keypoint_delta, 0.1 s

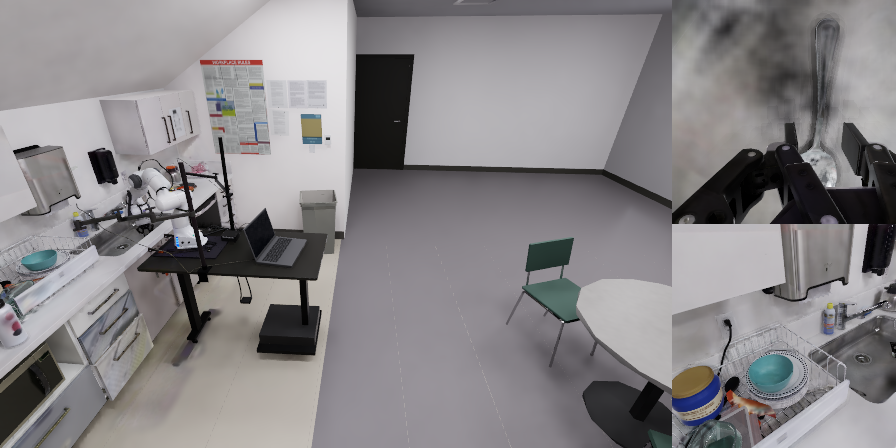R -1604 1333 2430, 0 100 0, -80 0 -61, 39. Camera 1231, 0 45 89, 100 0 0

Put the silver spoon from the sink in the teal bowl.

R497503499504501504497501498
